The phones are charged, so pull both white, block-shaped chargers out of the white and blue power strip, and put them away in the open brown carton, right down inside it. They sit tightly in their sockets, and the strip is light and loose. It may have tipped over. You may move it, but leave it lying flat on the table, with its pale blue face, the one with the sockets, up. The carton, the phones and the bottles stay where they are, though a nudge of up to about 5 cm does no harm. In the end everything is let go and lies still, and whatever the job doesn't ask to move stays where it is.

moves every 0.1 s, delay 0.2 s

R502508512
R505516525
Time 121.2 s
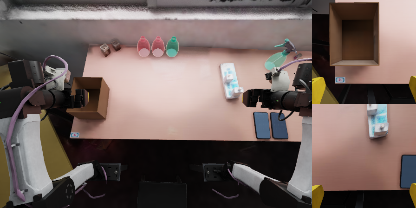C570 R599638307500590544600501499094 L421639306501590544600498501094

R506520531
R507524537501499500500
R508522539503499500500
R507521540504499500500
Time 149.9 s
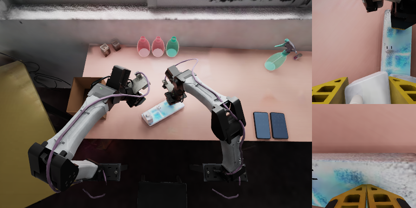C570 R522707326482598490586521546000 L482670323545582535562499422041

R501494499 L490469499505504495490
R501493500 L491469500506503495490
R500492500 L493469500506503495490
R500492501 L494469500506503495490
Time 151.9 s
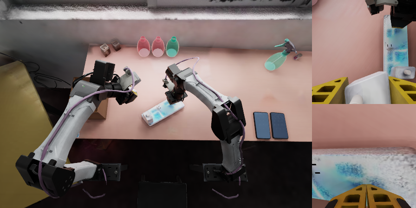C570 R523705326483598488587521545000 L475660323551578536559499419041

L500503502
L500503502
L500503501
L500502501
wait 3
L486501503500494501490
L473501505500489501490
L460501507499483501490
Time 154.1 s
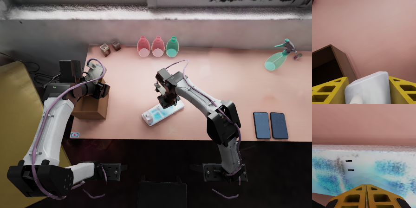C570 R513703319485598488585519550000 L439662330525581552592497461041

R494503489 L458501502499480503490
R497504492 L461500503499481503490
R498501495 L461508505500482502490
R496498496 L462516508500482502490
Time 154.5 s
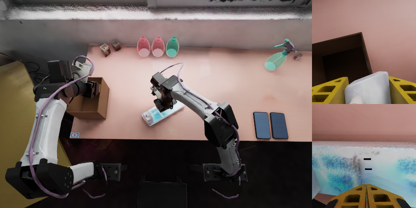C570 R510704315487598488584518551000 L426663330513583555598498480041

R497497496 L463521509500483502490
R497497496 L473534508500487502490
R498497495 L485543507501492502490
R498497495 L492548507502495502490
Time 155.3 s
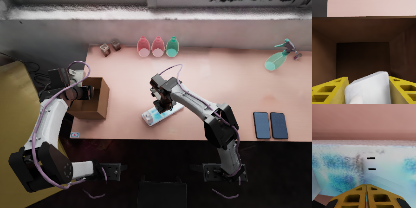C570 R509704314486598489584517551000 L414680332502584554600498500041

L496536509504498502490
L496534510505498502490
L496532512506498503490
L497529510506499503490
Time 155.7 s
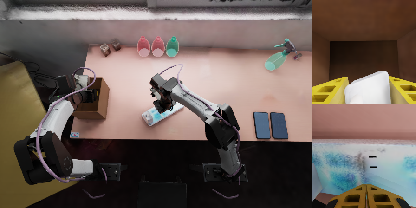C570 R509704314486598489584518551000 L413693333502584555600498500041

L497528506504499502490
L497522505504499502490
L498513505504499503490
L499510503503499502490
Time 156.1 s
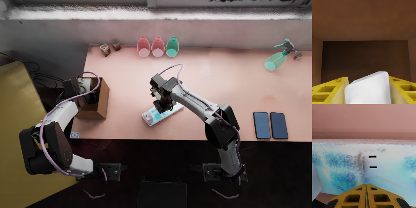C570 R509704314486598489584518551000 L413702335501582557600498501041

L499506500502499502490
L499505499
L500507497500499501514
L500508496499499501512
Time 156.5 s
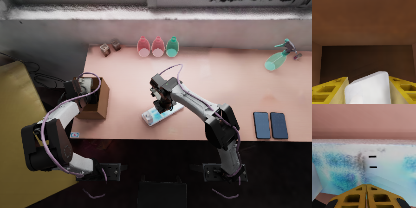C570 R509704314486598489584518551000 L412704337500580559600499501041

L500508495499499501511
L501508495
L500493494
L499477495
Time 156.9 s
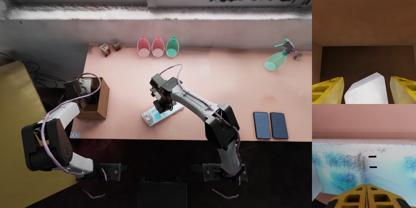C570 R509704314486598489584518551000 L412705337500580560600500501052

L500461494499499501500
L500446496
L499437498501500501500
L500451496
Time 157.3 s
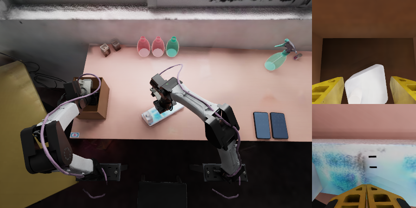C570 R509704314486598489584518551000 L412702335499582557600500502052

L501458490497500500500
L503461486494501499500
L502453486495501499500
L502454489
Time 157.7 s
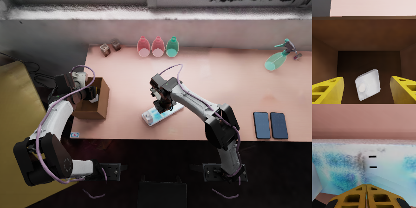C570 R509704314486598489584518551000 L411688336498581559600501502052

L510456482498505500520
L518461475496508500520
L522462473496511500511
L531470471498516500500
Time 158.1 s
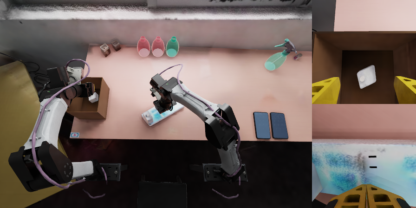C570 R509704314486598489584518551000 L412676334499582557600500502066

L539481469499521500500
L538491470499521499500
L540500469498522499500
L541503468498523499500
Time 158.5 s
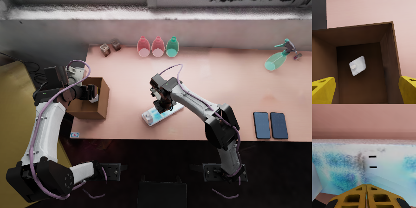C570 R509704314486598489584518551000 L419669328505583556599502489071

L537501472498521499500
L538498471500522499500
L539497471500523499500
L536499472500521498500
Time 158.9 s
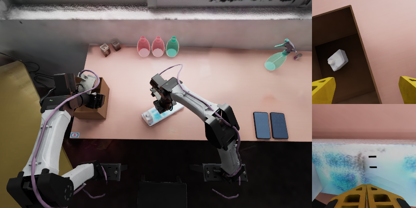C570 R509704314486598489584518551000 L430671321515584552595501470071

L538499471500522498500
L538500470500523498500
L535500472499521498500
L536499470499522498500
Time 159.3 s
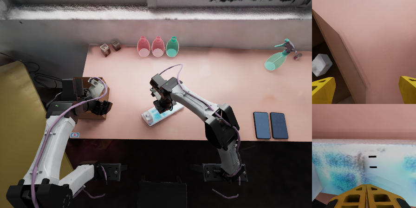C570 R509704314486598489584518551000 L440672315524584548588502452071

L537500469499523498500
L534500470499521498500
L535500469499521498500
L536500468499522498500
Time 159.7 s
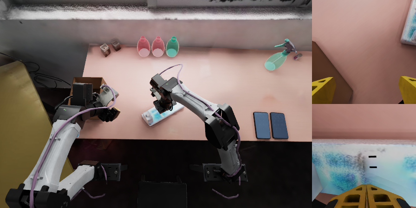C570 R509704314486598489584518551000 L451674308534585541576501435071

L533500470499520498500
L535502472499519498500
L537503474499519498500
L540505475499519498500
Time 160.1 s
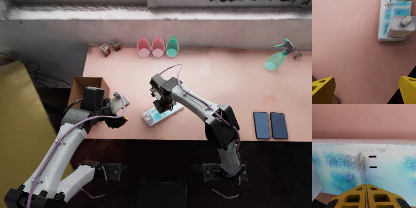C570 R509704314486598489584518551000 L462676302541585533562501422071

L540508486500516498500
L539513497500512498500
L536516503500508498500
L531513505500505498500
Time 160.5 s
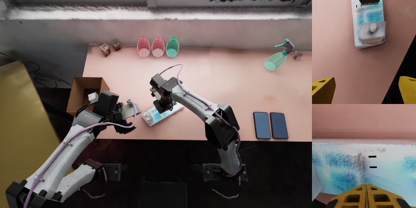C570 R509704314486598489584518551000 L474678296546585525546500411071

L524508507501502498500
L519505509
L515503510
L513501509
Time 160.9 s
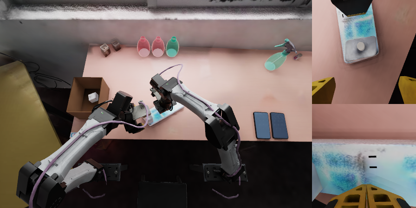C570 R509704314486598489584518551000 L483685297548586520541499409071

L512499507
L511497507502501498500
L511496506502501498500
L509495506
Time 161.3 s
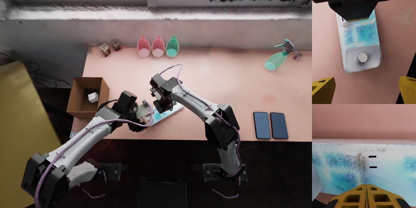C570 R509704314486598489584518551000 L486688299548586520541499409071

L510494506
L509494506
L508493505
L507491504
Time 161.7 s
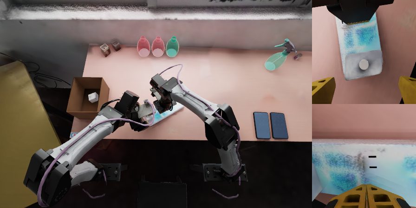C570 R509704314486598489584518551000 L488689300548586520541499409071

L506490503
L505490503
L505491503
L505490503
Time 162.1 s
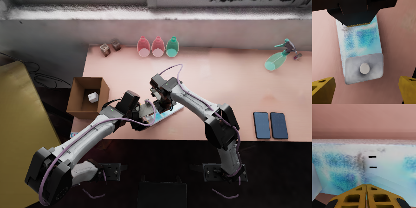C570 R509704314486598489584517551000 L489690301548585520541499409071

L504492501
L502496499
L499500498
L499500498
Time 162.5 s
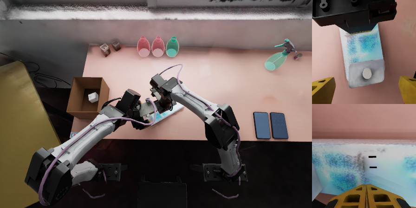C570 R509704314486598489584517551000 L490688302549584522541500409071

L499500498
L499500498
hold
hold
hold
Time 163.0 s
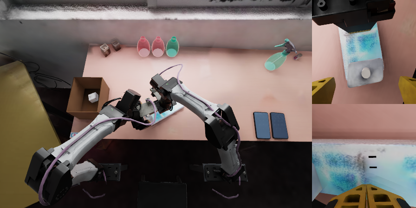C570 R509704314486598489584517551000 L490688302549585521540500409071

hold
R498504499 L503508502
R496508499500502500500 L506516504500502499500
R497511499 L508525505
R498513499 L508533503
R497508499 L506534500
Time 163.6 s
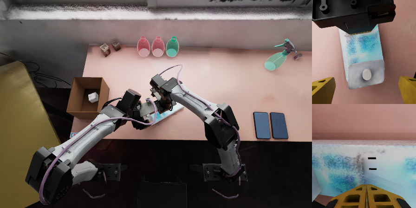C570 R509705314486598489585517550000 L491689303549584522540500409071

R497504499 L506530500
R498504498 L505520502
R498504498 L504512501
R498504498 L503507500
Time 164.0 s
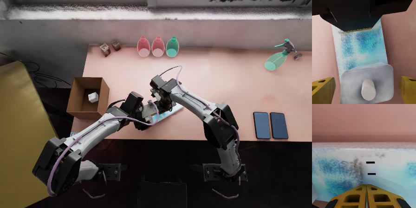C570 R509707314486598489585517550000 L492697303549585520540499408071

R498504499 L502507498
R503511501502500497500 L500508497500501500460
R508517504504500494500 L500509496499502500460
R512525506505500492500 L500508497499501501460
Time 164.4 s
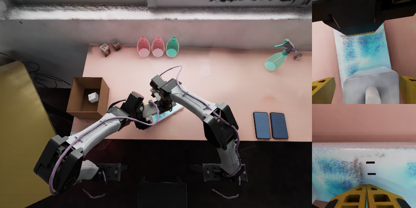C570 R509707314486598489585517549000 L493698304550584522539500408063

R516533508506499489500 L499507498499501501460
R519537509506499488500 L499507498499500501460
R521541511506500486500 L499507498499500501460
R520541510505500487500 L499497498
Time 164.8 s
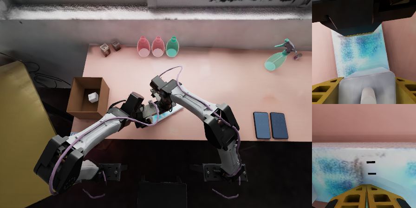C570 R509707314486599491585516550000 L493698304550584521539500408049

R519540509504500487500 L499487498
R519540508503500488500 L499477498
R518540508503500488500 L499467498
R519540508503500488500 L499458499
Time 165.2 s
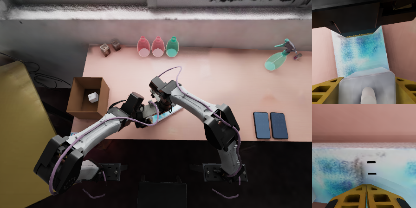C570 R509707314487599493585515551000 L493698304550584521539500408049

R519540508503500488500 L499449500
R521540508502501488500 L497439498502501498490
R521540508502501488500 L493438495502501498490
R521540508502500488500 L483443493
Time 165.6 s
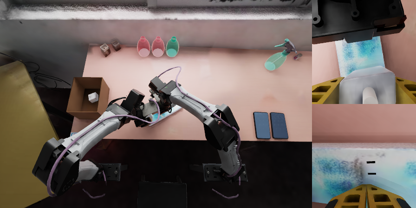C570 R508707314487599494585514551000 L493691303548586519539499408048

R521540508502501488500 L476447492
R521540508502500488500 L473453494
R517533506501500490500 L468460498
R512526504500500492500 L463465502
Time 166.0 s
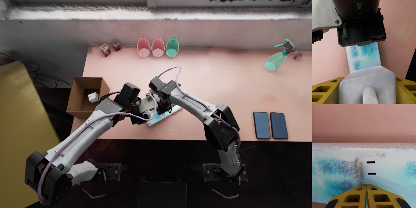C570 R508707314487599494585514551000 L489677303549585520539500408048

R509520502498500495500 L459468505
R505513500497500497500 L459469506501503499490
R502508498496500498500 L464471505502504498490
R500503496495500500500 L469475503502505498490
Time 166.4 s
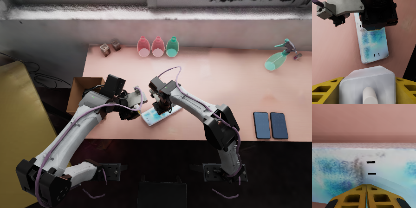C570 R508707314487599494585514551000 L478670307548586520541498409048

R498500496495500501500 L475480501501505498490
R498500496496500501500 L485484498500505498490
R498498497496500501500 L489486498500504498490
R498496497496500501500 L490486498500503498490
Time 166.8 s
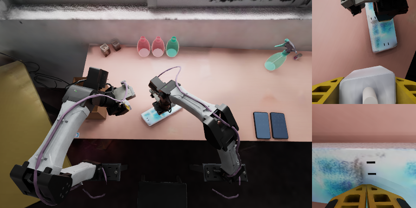C570 R508707314487599493585515551000 L467665310548585521541500409048

R498495497497500501500 L488485500
R498494497497500501500 L489485501
R499493498 L491486501
R499491498 L492486500
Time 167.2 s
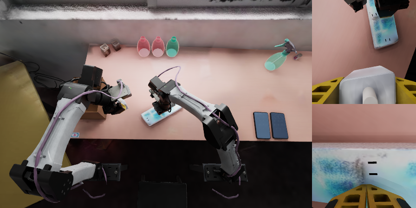C570 R508707314487599492585515551000 L464664310548585520539499408048

R499490499 L492486500
R499491499 L493486499
R498491500 L495487498
R498492500 L497488497
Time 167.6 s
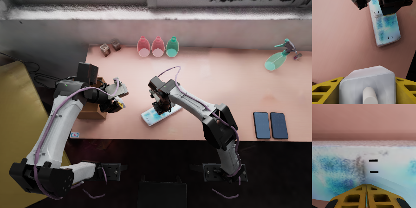C570 R508706313488599490585516551000 L461663311549585520539499408048

R498492500 L499488497
R498492500 L499488498
R498493501 L499488498
R500495500 L499488498
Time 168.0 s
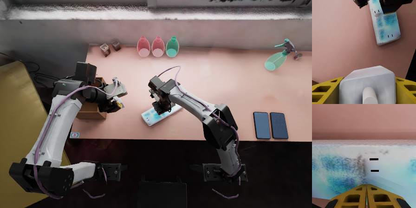C570 R508706313487599490585516551000 L460663311549585520538499408048

R501498500 L500490498
L501494497
L501497497
L500498498
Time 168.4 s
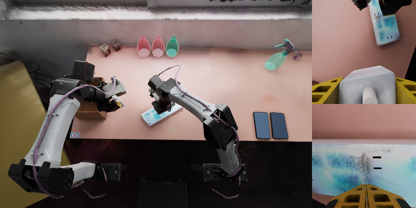C570 R507704313487599489585517550000 L460660311550584520538499408048

hold
hold
hold
L499498501
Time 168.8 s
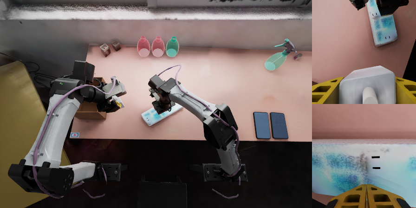C570 R508704313487598489585517550000 L460660311550584519538498408048

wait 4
R501488500501500500540 L490499503500493501490
R503475499502500500540 L479501506498485502490
R511464497507500500540 L473502508497481502490
R518453497512501500540 L472505509496480503490
R524445497517501500540 L474507509496480504490
R517456500514501501529 L481508506497485504490
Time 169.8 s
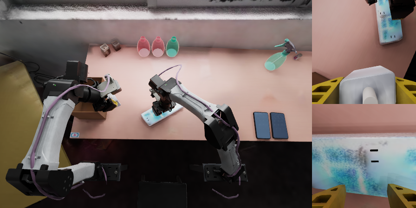C570 R510702312488599489585516550055 L455659312548584524548498413048

R518463501515501500513 L480508506497484504490
R523469500515501498505 L478508506496483504490
R529466497517502497500 L474510507495481504490
R525460501518501499500 L469511509494477505490
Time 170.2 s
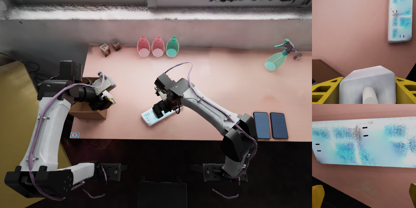C570 R516689310487599501585511551093 L449658314543585530561497421048

R521459504519501500500 L465512510494474505490
R512473506514501500500 L462511511494471506490
R507486506509501500500 L460511512494470506490
R502494506506501500500 L460511513494470506490
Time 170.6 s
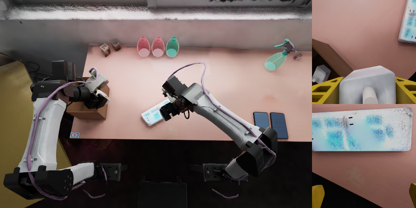C570 R524679308488598514586503552093 L441659316535587534576495435048

R501495505505500500500 L459510514494469506490
R500494505505500500500 L458510516494469506490
R499493506505500501500 L457511517494469506490
R499493504504500501500 L456516516493468506490
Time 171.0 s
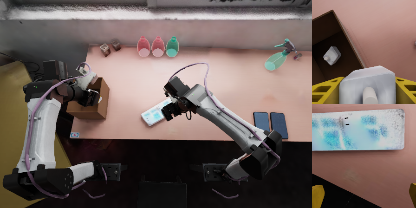C570 R525678308490598517586500551093 L430660318523590538591495458048

R499494503503500501500 L456520514493468506490
R499495501 L463532510492474506490
R499497500 L470542507492480506490
L477549504492485505490
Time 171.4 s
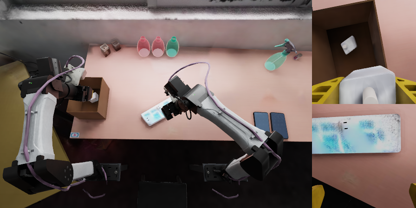C570 R525677309489597520586499551093 L419662321510592537599496485048

L483557500491489504490
L487558500492492504490
L489557500493495504490
L490557499494496504490
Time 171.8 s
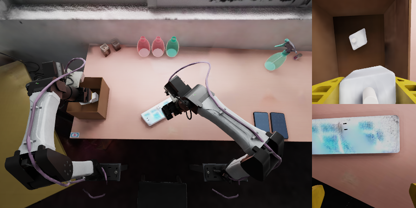C570 R525676309489597520586499551093 L415674321504595531600496497048

L491557499494497505490
L491557498495497505490
L491552498496497505490
L492546498496497504490
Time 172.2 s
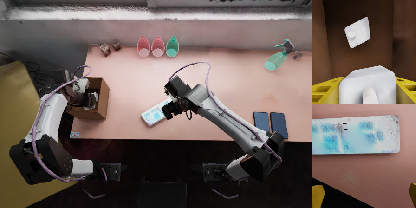C570 R525676309489597520586499551093 L414689319504596526600496499048

L492536500497497504490
L493529500498497504490
L493523498498497504490
L494519496497497504490
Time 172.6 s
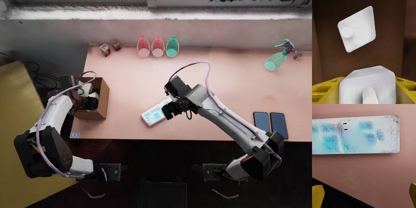C570 R525676309489597520586499551093 L414699319503597525600497499048

L494517495496497504514
L494517494495497503512
L495518492495498503511
L495518492494498503500
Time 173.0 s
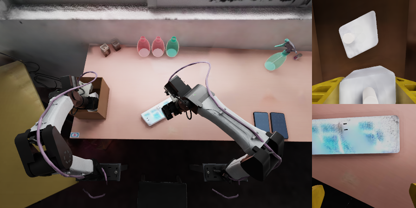C570 R525676309489597521586499551093 L414700320503596527600498499054

L496504493495498503500
L497487496498498502500
L499467500
L499452504503500501500
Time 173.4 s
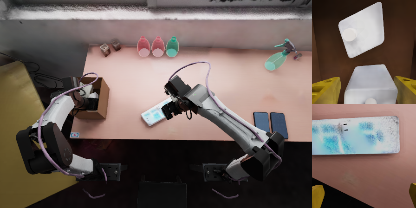C570 R525676310489597521586499551093 L413703319501597523600499501059

L500443506505500501500
L501441503506500501500
L502444500505500500500
L503447499505500500500
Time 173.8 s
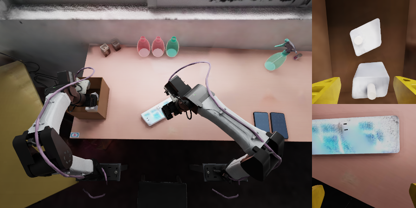C570 R525676309489597520586499551093 L412692322500596526600500502059

L503460497503500500500
L503462496504500500536
L503463496504501499536
L503461498506501500520
